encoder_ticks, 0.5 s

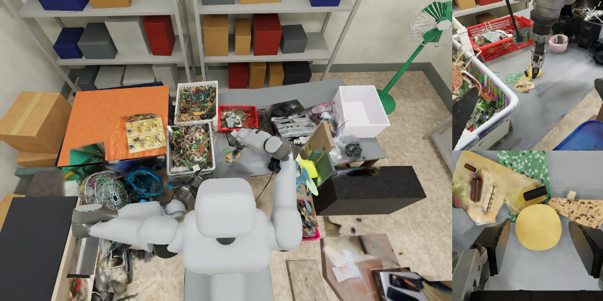R joints 30 81 -115 54 105 -36 -16, 627 -84 23, 15 8 -99, 77 -63 7, 57. L joints 7 -16 79 -136 -53 -12 -37, 392 84 232, 79 -51 -35, -54 -84 0, 99. Camera -154 -2 1408, 51 0 -86, -2 -100 -1
2390,2973,745,2666,3239,1641,1865,57,2123,1869,2945,506,1442,1908,1628,99

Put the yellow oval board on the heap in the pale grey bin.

2393,2982,723,2664,3257,1653,1860,0,2123,1869,2945,506,1442,1908,1628,100
